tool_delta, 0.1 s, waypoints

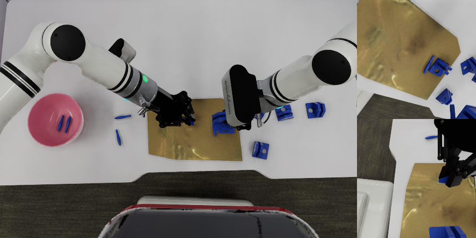R 83 688 153, -36 93 -3, -10 0 99, 19. L -12 667 142, 58 79 -21, 71 -36 60, 8. Camera 861, -5 98 21, 100 5 0

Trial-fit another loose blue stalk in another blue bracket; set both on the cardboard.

R481510546497500508481 L565456566538534550492
